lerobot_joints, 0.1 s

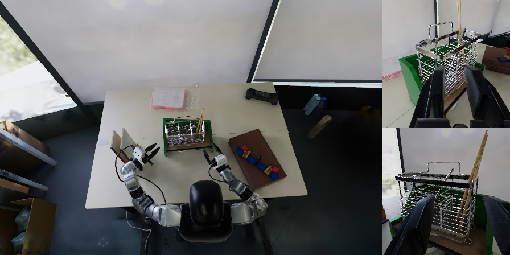R joints -17 -38 29 -35 37 6 -19, 316 -38 221, 85 47 23, 48 -88 0, 49. L joints -25 44 37 -7 -28 47 -72, 317 215 248, 68 -73 -1, -73 -68 2, 21. Camera -99 42 1175, 49 0 -87, -3 -100 -2
{"right_j1.pos": -16.6, "right_j2.pos": -37.8, "right_j3.pos": 29.2, "right_j4.pos": -35.3, "right_j5.pos": 36.7, "right_j6.pos": 6.1, "right_j7.pos": -19.1, "right_grip.pos": 60, "left_j1.pos": -25.4, "left_j2.pos": 44.4, "left_j3.pos": 37.3, "left_j4.pos": -6.8, "left_j5.pos": -28.4, "left_j6.pos": 47.1, "left_j7.pos": -71.7, "left_grip.pos": 26}

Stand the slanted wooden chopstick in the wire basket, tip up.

{"right_j1.pos": -13.8, "right_j2.pos": -38.9, "right_j3.pos": 29.4, "right_j4.pos": -35.0, "right_j5.pos": 36.0, "right_j6.pos": 4.1, "right_j7.pos": -17.5, "right_grip.pos": 61, "left_j1.pos": -25.4, "left_j2.pos": 44.4, "left_j3.pos": 37.3, "left_j4.pos": -6.8, "left_j5.pos": -28.4, "left_j6.pos": 47.1, "left_j7.pos": -71.7, "left_grip.pos": 26}
